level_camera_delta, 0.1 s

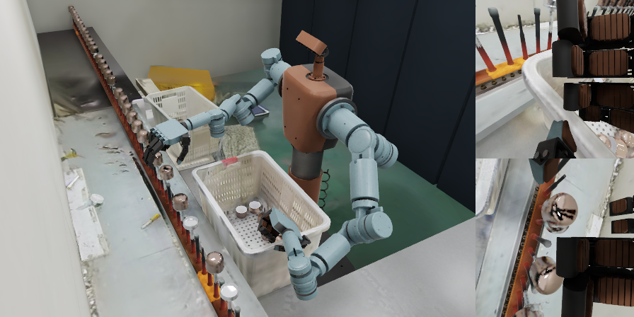R -273 846 1218, -2 100 -4, 96 3 26, 92, tips -76 -59 118, -100 -163 117, -77 -178 112, -14 -82 62, 5 -92 53. L 116 979 916, -58 80 -17, -31 -2 95, 5, tips -72 83 100, -71 112 107, -37 87 75, -12 82 61, 8 92 53. Camera 1264, 0 56 83, 100 0 0

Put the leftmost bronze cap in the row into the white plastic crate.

R500505498500500500502t501500500i500500500m500500500r500500499l500500499 L500500500500500500495t500499501i500500500m500500500l500500500
